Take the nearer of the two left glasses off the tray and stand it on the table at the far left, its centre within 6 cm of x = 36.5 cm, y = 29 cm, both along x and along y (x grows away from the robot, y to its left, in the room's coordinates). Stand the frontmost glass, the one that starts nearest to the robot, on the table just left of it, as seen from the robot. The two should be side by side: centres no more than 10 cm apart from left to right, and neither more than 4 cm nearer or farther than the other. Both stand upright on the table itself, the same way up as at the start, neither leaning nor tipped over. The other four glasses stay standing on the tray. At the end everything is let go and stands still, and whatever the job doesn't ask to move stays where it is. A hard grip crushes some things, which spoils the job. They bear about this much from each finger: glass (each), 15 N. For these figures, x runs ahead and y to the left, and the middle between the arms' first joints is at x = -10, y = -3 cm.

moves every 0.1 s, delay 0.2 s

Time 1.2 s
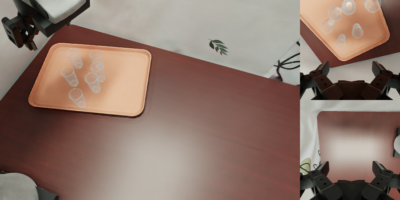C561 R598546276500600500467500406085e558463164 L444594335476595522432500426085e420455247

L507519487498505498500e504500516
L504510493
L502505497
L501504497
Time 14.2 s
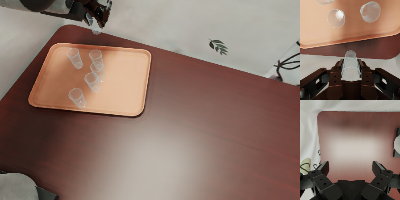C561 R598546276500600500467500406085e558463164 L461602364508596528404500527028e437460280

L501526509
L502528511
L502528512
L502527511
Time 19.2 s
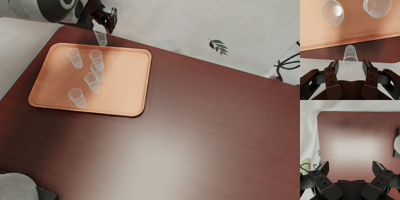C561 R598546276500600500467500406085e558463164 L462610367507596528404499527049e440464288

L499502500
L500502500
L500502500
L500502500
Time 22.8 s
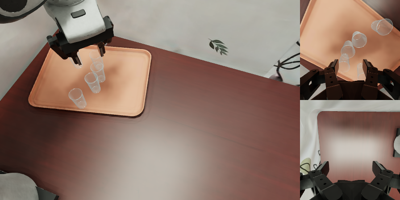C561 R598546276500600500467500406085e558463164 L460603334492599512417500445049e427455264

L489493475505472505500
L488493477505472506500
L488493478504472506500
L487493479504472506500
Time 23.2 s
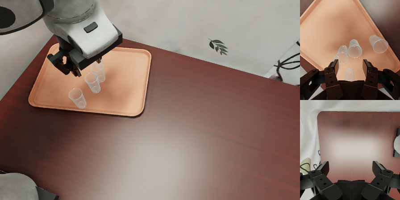C561 R598546276500600500467500406085e558463164 L459604328486598513433500426049e427455260

L486493480504472506500
L486493480503471506500
L486493480502471505500
L487494480502471505500
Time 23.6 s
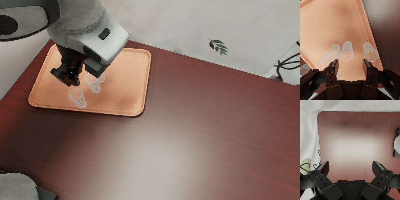C561 R598546276500600500467500406085e558463164 L458604323477597512455500410049e427454257

L488494480501471504500
L489494481501473504500
L490494484500479503500
L491494486500480503500
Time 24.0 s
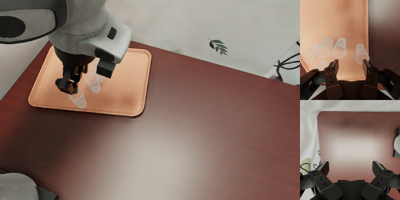C561 R598546276500600500467500406085e558463164 L455604318471595506482501402049e427454255

L492494486499480503500
L492494487499481503500
L493493488499478503500
L493493489499475503500
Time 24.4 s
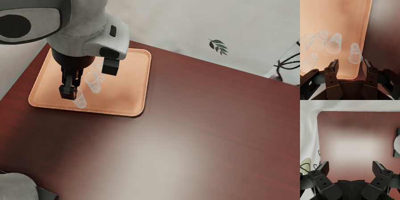C561 R598546276500600500467500406085e558463164 L454604315468595500501501400049e428454255

L495493491499481502500
L496494494499488501500
L498494496499494501500
L498494496499496501500
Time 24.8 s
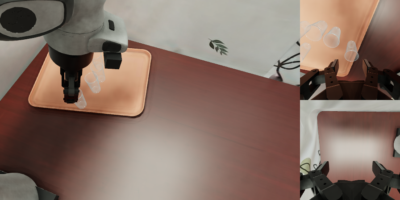C561 R598546276500600500467500406085e558463164 L452603313467594495520501402049e428454255

L498494496498498501500
L498494496
L499495497
L499496498
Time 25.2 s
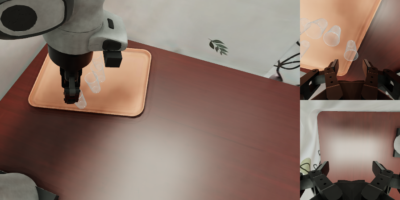C561 R598546276500600500467500406085e558463164 L452603312467594493523501403049e428454254

L499497499
hold
hold
hold
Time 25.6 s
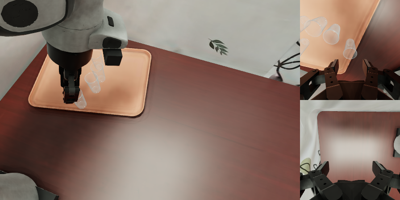C561 R598546276500600500467500406085e558463164 L452602312467594492523500403049e427454253

hold
hold
hold
hold
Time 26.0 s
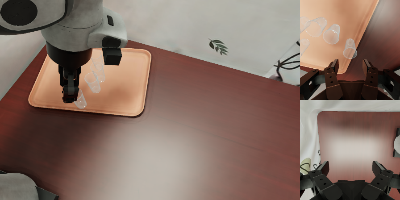C561 R598546276500600500467500406085e558463164 L452602312467594492522500402049e427454253

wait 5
L501512501501499500500
L502521502501498500500
L502526502
L501529502
L502529502
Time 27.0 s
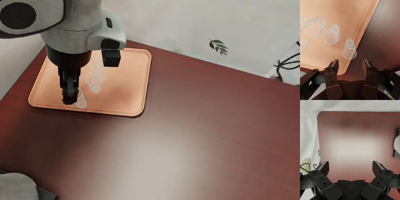C561 R598546276500600500467500406085e558463164 L452604312468594492523500403049e428454255

L503526502
L504522503
L504518504
L505516505
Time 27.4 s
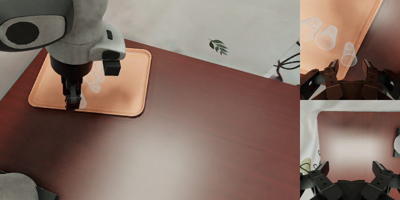C561 R598546276500600500467500406085e558463164 L451610311468594492523499403049e432455262

L505515506
L505516506
L505515505
L504513505
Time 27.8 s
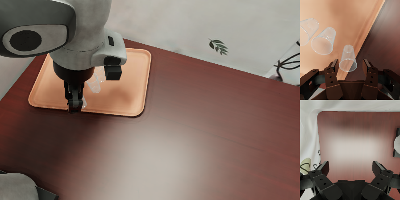C561 R598546276500600500467500406085e558463164 L451613311467594492523499403049e434456266

L504510505
L504508505
L504507505
L504506505
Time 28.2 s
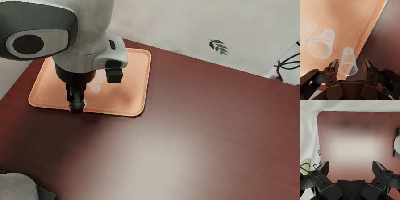C561 R598546276500600500467500406085e558463164 L451615311467594492523499403049e435456269

L504506504
L503504503
L502503501
hold
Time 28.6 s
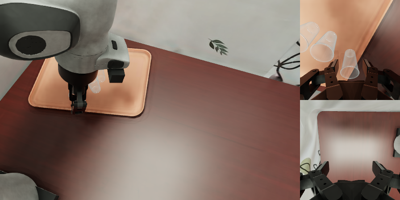C561 R598546276500600500467500406085e558463164 L452616312467594492524500403049e436457271

hold
hold
L500498500
L499498500
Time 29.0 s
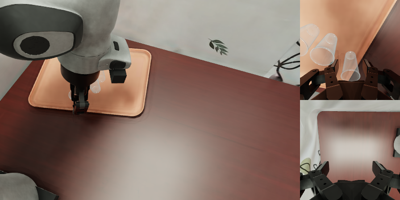C561 R598546276500600500467500406085e558463164 L452617312467594492524500403049e436457272

L499498500
L499498500
L499498500
L499498500
L499498500
L499498500
L500498500
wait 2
L499499499
L498500498
L498500498
L498500498
hold
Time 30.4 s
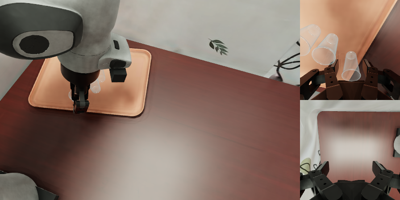C561 R598546276500600500467500406085e558463164 L452616312467594493524501403049e436457272

hold
L500500500500500500479
L500500501500500500479
L500500500500500500482
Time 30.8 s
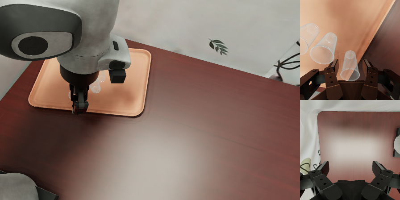C561 R598546276500600500467500406085e558463164 L452616312467594492524501403045e436457272

L500500500500500500492
hold
hold
hold
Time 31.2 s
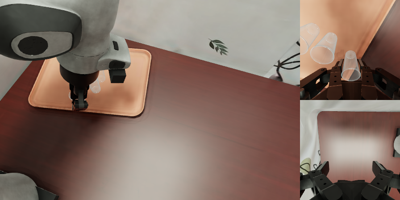C561 R598546276500600500467500406085e558463164 L452616312467594493524501403028e435457270

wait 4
L500490500
L500480500
L500464500
L501452499499502499500
L502453498500510498500
L503459497501518497500
L504468498500523497500
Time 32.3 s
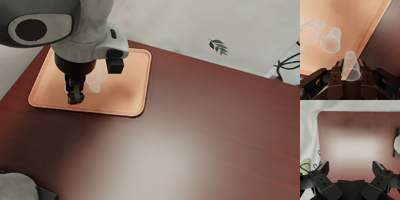C561 R598546276500600500467500406085e558463164 L451607314466594493522500403028e431455261

L504474499499525497500
L505480505499526497500
L505484510499527497500
L505488515499527497500
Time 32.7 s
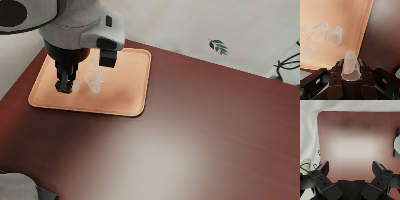C561 R598546276500600500467500406085e558463164 L452598315468595501499501400028e425454248

L506492518499528497500
L508495519498528496500
L509498520498528496500
L509500521498527496500
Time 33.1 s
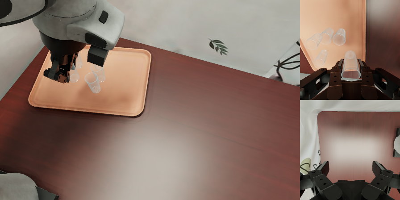C561 R598546276500600500467500406085e558463164 L453595320470595509472501404028e422455245

L509501522498527496500
L509502522497527497500
L508503523497527497500
L508504524497527498500
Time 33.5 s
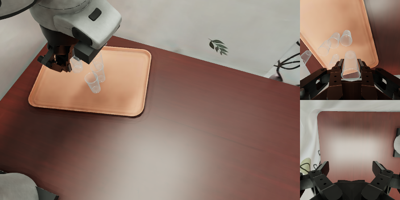C561 R598546276500600500467500406085e558463164 L455594326477596516448501415028e421455245

L509504526497527498500
L509504528497527498500
L509505528496527498500
L509505529496527499500
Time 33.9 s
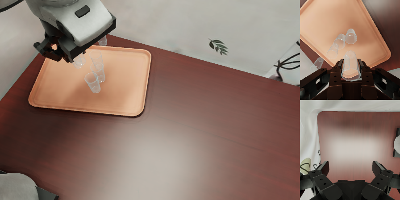C561 R598546276500600500467500406085e558463164 L456593332483597520427501432028e420454248

L509506528496527499500
L509506521497520499500
L510507520497518499500
L510506518497517499500
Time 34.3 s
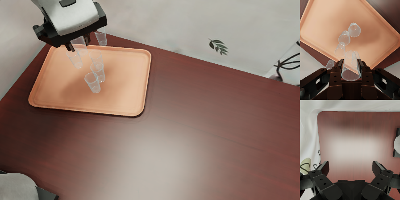C561 R598546276500600500467500406085e558463164 L457593338489597521412501452028e421454252

L510506518497516499500
L508506515497512499500
L507506515497510499500
L507506514497510499500
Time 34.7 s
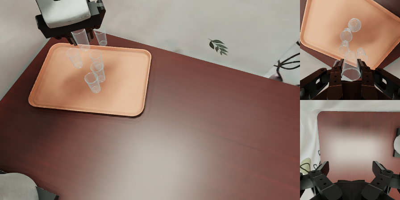C561 R598546276500600500467500406085e558463164 L458593342493598521405500468028e421454255

L508506515498511499500
L508506516498512499500
L507506515498510499500
L506506512498507500500
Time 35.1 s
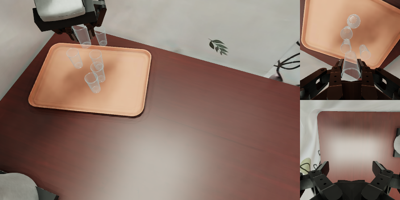C561 R598546276500600500467500406085e558463164 L459592344495598521403500477028e422454257

L505506510499504500500
L505506508
L505506507
L504506506
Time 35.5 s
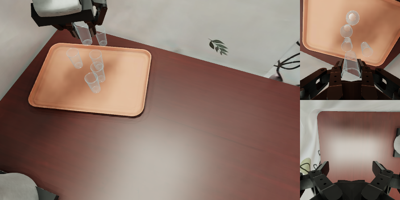C561 R598546276500600500467500406085e558463164 L459593345496598520402500482028e422454259

L504505506
L504505506
L503504505
L502503503
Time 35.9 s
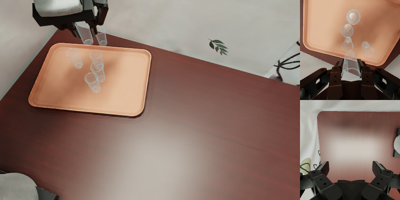C561 R598546276500600500467500406085e558463164 L460594346497598520401500483028e423455261

hold
hold
L499498499
L499498499
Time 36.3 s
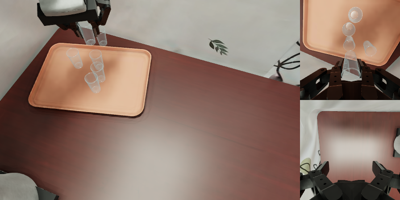C561 R598546276500600500467500406085e558463164 L460595347496598519401500483028e424455262

L499498498
L500498498
L500498498
L500498498
L500498498
L500498498
L500498498
L500499498
L499499498
L499500497
L499500498
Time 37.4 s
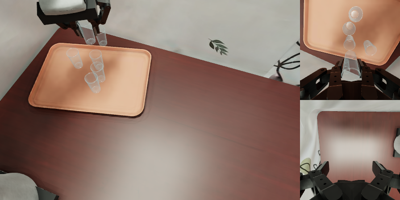C561 R598546276500600500467500406085e558463164 L460594347497598520402500483028e424455262

hold
hold
hold
hold
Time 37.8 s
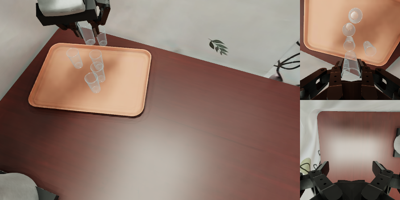C561 R598546276500600500467500406085e558463164 L460594347497598520402500483028e424455261

L500501501e501500501
L501502502499501499500e502500504
L503504503498502497500e504501507
L505506506498503495500e506501511
L507509510499505494500e510502517
L506513514500506494500e514503522
L503516518501506495500e518504526
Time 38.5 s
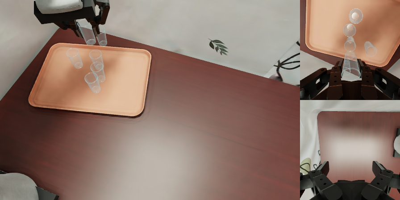C561 R598546276500600500467500406085e558463164 L461594348503598518401505486028e424455263

L498519522502506496500e522505529
L493519526504505498500e526506530
L486518530506505500500e529507530
L480517533508505503500e531508529
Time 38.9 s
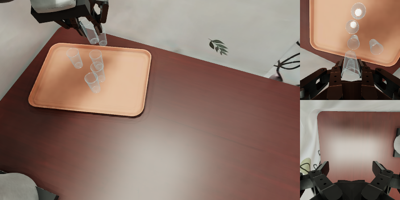C561 R598546276500600500467500406085e558463164 L461597351510598518401512490028e426455266

L475515533509505505500e532509527
L471513532509504507500e532509525
L469511529509504509500e533510522
L469508527509503511500e532509519
